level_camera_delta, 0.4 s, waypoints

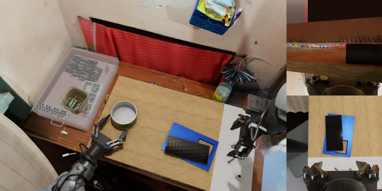R 271 712 249, -16 99 5, 30 0 95, 89. L -95 836 375, 53 6 84, -84 0 54, 88. Camera 896, 0 86 51, 100 0 0

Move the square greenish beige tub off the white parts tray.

R500500500500500500500 L486475475500500500501
